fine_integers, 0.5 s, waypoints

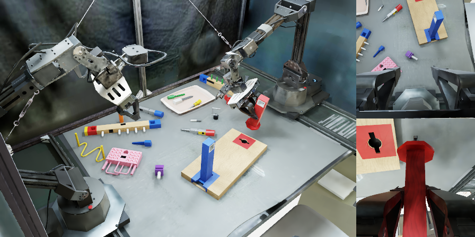R -63 -173 118, -49 -27 -83, 22 -96 18, 24. L -9 298 310, -4 -48 -87, -100 8 0, 48. Camera -573 586 755, 63 -49 -60, -62 -79 0
-6318,-17338,11771,27831,2330,-7889,2400,-947,29753,31048,18516,-20070,4825,4819

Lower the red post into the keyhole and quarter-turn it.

-6691,-13418,12785,28179,2505,-10648,0,-1153,29509,30294,18567,-20430,4523,4850
